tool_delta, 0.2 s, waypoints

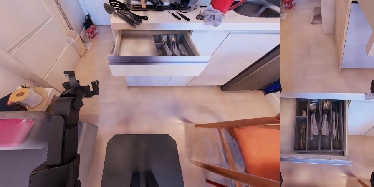R 296 -3 415, -3 82 58, 100 0 6, 99. L -279 386 293, -3 37 93, 100 1 2, 99. Base. Camera 282, 1 86 50, 100 -1 0

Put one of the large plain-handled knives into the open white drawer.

R500500500 L500500500 B509502500
